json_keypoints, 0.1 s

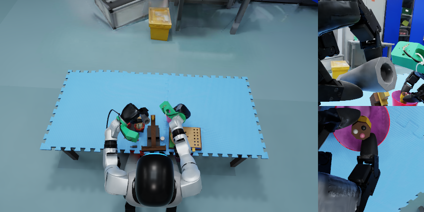R 445 -95 87, 23 43 -87, 90 -43 3, 21, tips 7 72 125, 3 103 118, -42 46 51. L 352 62 197, 23 -59 -77, -40 66 -63, 32, tips -6 -69 129, -7 -108 124, -46 -48 60. Camera -132 -2 1105, 52 -1 -85, 1 -100 2
{"right": {"points": [417.9, -146.2, 192.0, 426.7, -85.9, 86.6, 463.9, -103.4, 87.7], "thumb": [6.8, 72.4, 124.5], "index": [3.3, 102.9, 118.3], "middle": [-42.2, 46.0, 50.9]}, "left": {"points": [324.2, 133.4, 289.4, 341.8, 79.5, 180.5, 362.8, 45.2, 213.2], "thumb": [-5.5, -68.7, 128.5], "index": [-6.9, -107.8, 123.9], "middle": [-46.2, -48.0, 60.0]}}

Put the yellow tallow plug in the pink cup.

{"right": {"points": [417.8, -147.1, 191.0, 424.1, -85.6, 85.5, 466.3, -105.5, 86.7], "index": [3.2, 103.3, 118.5]}, "left": {"points": [324.2, 133.4, 289.5, 348.3, 68.8, 190.7, 356.4, 55.6, 203.4], "thumb": [-5.7, -68.0, 128.7]}}
